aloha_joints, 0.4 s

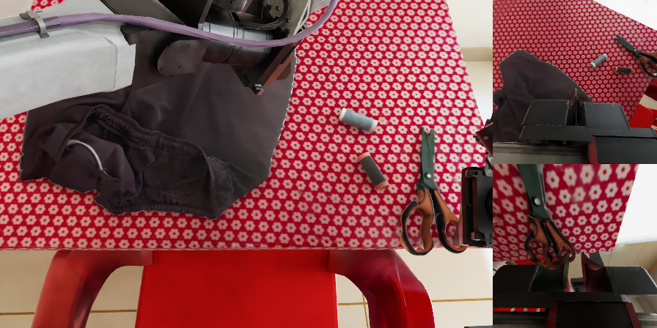R joints 27 71 31 -40 8 34, 157 -325 15, 21 -5 -98, -13 -99 2, 26. L joints -48 127 104 -14 13 9, 378 -66 117, 36 -72 -59, -90 -44 0, 0. Camera 44 7 552, 40 -3 -92, -4 -100 2
[-0.836, 2.224, 1.814, -0.242, 0.220, 0.163, 0.00, 0.469, 1.246, 0.547, -0.703, 0.140, 0.588, 0.29]

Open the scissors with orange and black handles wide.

[-0.835, 2.223, 1.813, -0.246, 0.218, 0.162, 0.00, 0.469, 1.248, 0.547, -0.676, 0.144, 0.594, 0.26]
